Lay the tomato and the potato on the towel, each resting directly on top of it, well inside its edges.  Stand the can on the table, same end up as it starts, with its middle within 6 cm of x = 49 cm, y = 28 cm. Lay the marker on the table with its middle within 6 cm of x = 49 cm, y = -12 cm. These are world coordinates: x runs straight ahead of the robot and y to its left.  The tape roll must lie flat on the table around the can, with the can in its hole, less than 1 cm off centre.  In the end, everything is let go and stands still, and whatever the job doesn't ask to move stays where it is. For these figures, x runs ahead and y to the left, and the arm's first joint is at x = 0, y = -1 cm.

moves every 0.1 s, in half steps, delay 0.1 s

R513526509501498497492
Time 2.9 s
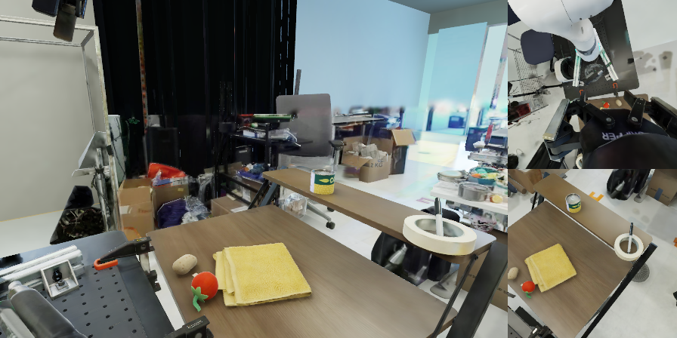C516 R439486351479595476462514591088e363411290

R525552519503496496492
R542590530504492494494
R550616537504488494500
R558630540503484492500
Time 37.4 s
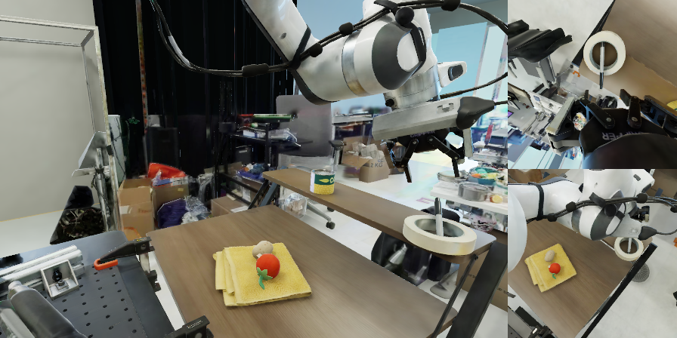C516 R591544388543589515420530553072e465451326

R523548497505496509474
R525552496505498511483
R522546500505498511492
R519538506505500511500
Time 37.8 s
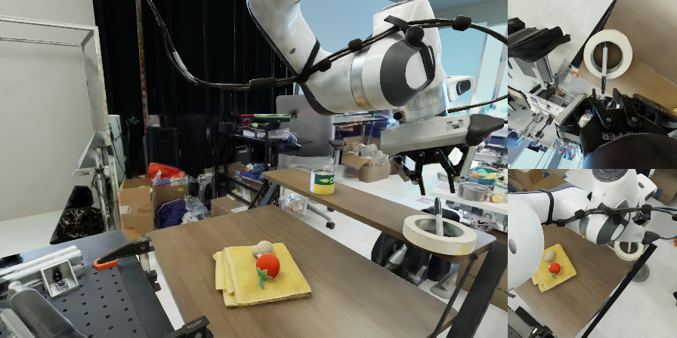C516 R594551388541590516419528552044e468458326

R513532509505500509500
R510524511505498509500
R507520510504498507500
R505516511504500507500
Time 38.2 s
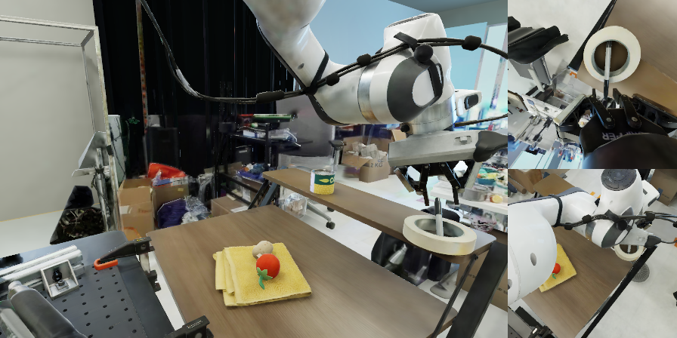C516 R596556388539590517419526552044e470464326

R505516509503500505500
R503516510503500505500
R501514511501498506500
R498508510501498506500
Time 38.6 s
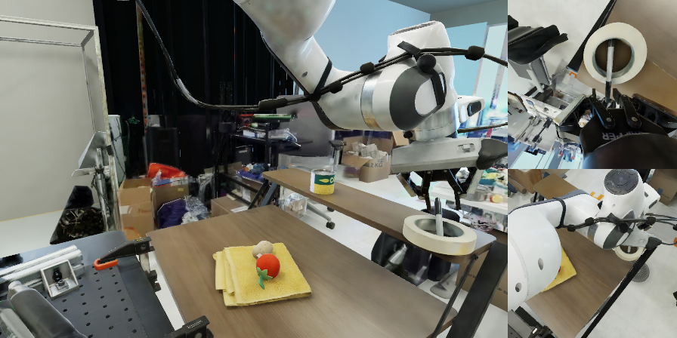C516 R598559388539590518418525552044e471468326

R496504511501500506500
R496500509503500505500
R493498508503500505500
R492498506501500506500
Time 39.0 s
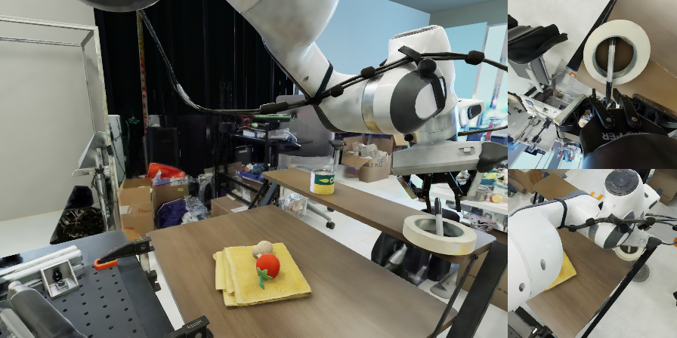C516 R598560389539590518418525552044e471470327

R492498506501500506500
R492498506501500506500
R492500506501500506500
R492500506501500506500
R494500505
R496500504
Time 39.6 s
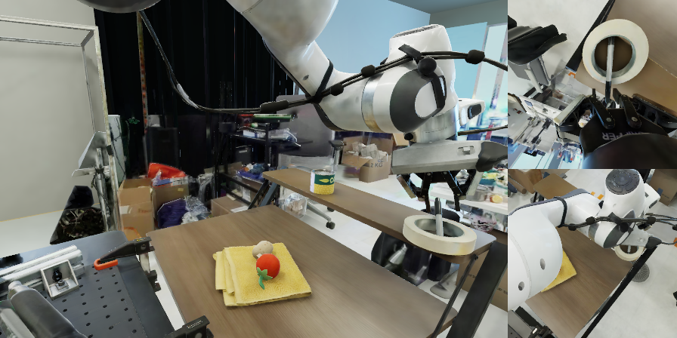C516 R598559389538591518418524552044e471470327

R495500503
hold
hold
hold
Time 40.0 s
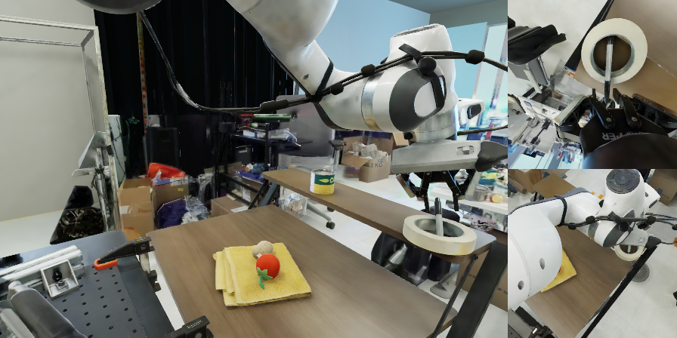C516 R598559389538591518418524552044e471470328

R498500501501500502460
R498500501501500502460
R500500500500500500460
R499500498500500500469
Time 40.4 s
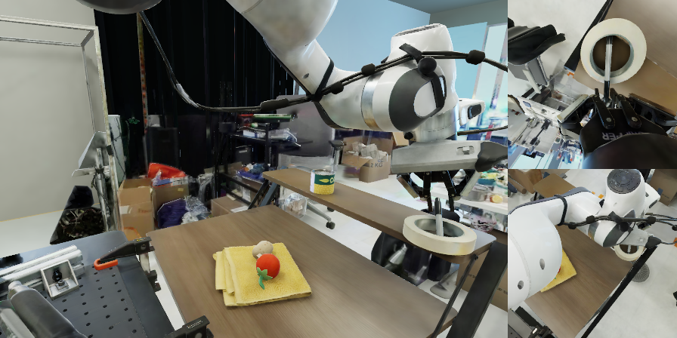C516 R598559389537591518418523552027e471470328

R499500498500500500478
R499500498500500500487
R499500498500500500488
R499500498500500500488
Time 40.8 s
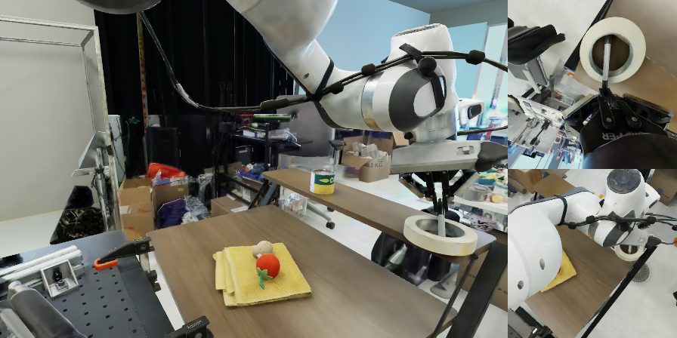C516 R598559390537591519418523552012e471470328

R499500498500500500488
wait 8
R503472505
R505444511
R487410509497500504490
R464388505496500506490
R435418491495500512490
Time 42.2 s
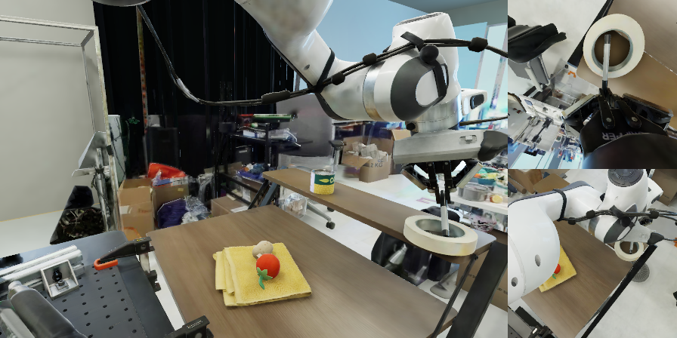C516 R598553390538591519418523552012e470467328

R409460475494502514490
R392500460493504517490
R406516460496504513490
R405518459496506511490
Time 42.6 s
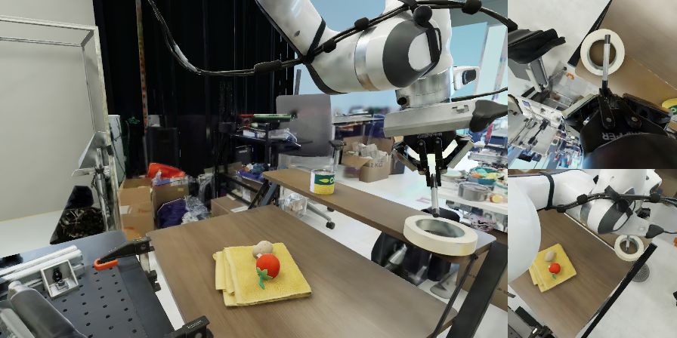C516 R590547389533593516416521551012e467456326

R403516459498506510490
R396516459496508511490
R413508466497506508490
R411506467499506507490
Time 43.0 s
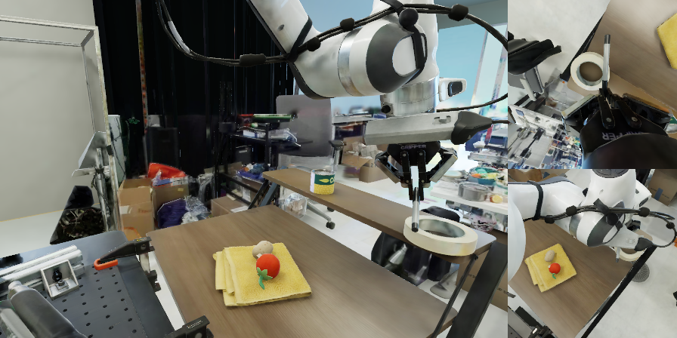C516 R579551383527595513416517551012e464447322

R407506467499506507490
R398510462497508508490
R416506471498506505490
R413506470498506505490
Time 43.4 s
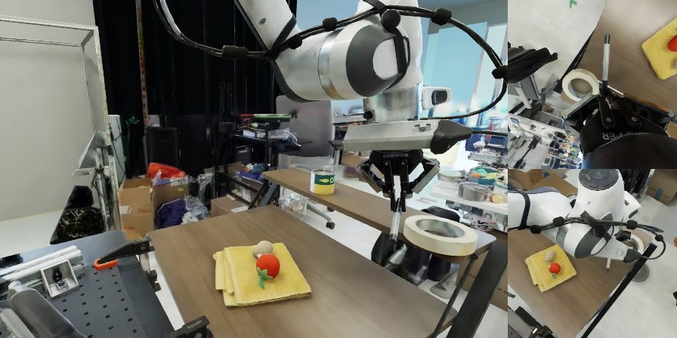C516 R568555378523597511415514551012e460441320

R410506469498506505490
R401510465497508508490
R418504472498506505490
R416504471498506505490
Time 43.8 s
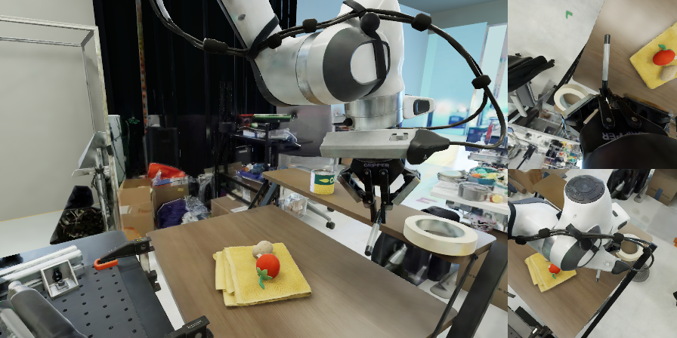C516 R557558373518598509415511552012e457435318

R413506470498506505490
R403510468498506505490
R420504475499506503490
R418506475498506505490
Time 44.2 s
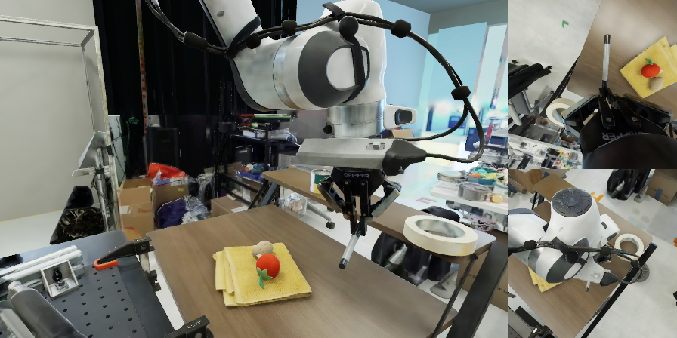C516 R547562368514599507415509552012e454431317

R414510472498506505490
R408514468498506505490
R425510475499506503490
R428520478497506504490
